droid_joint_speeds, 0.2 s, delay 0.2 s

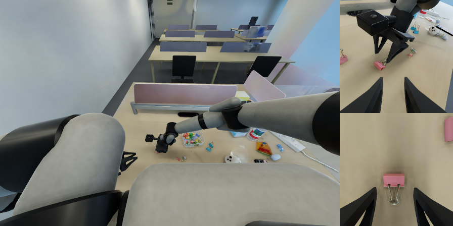R joints -52 -3 -101 -67 53 33 -5, 373 127 46, 3 34 -94, 99 -11 0, 47. L joints -8 85 -71 -94 56 -56 -40, 281 248 141, 47 -84 -27, -81 -53 25, 27. Torso joints 698. Base. Camera 63 60 690, 71 0 -71, 0 -100 0

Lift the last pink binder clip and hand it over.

[0.14, -0.12, 0.00, 0.23, -0.10, 0.00, -0.05, 0.46, 0.00, 0.00, 0.00, 0.00, 0.00, 0.00, 0.00, 0.70, 0.000, 0.000, 0.000, 0.00]
